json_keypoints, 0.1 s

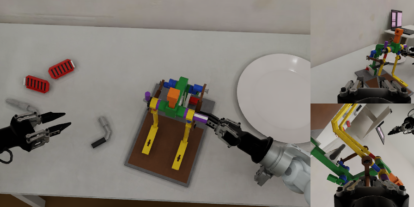R 503 -88 197, 43 89 15, -68 21 70, 12. L 441 252 241, 54 -76 -37, -77 -62 16, 34. Camera 113 -1 1092, 42 3 -91, 8 -100 0
{"right": {"points": [451.2, -194.2, 179.2, 514.2, -91.0, 186.0, 492.1, -84.0, 208.6]}, "left": {"points": [376.6, 343.2, 284.9, 420.2, 235.3, 245.3, 461.6, 268.6, 236.7]}}

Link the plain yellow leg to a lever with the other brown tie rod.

{"right": {"points": [447.7, -194.4, 177.5, 507.3, -90.2, 187.2, 494.6, -86.3, 202.2]}, "left": {"points": [376.5, 343.4, 284.6, 419.7, 235.1, 245.1, 461.8, 268.9, 236.4]}}
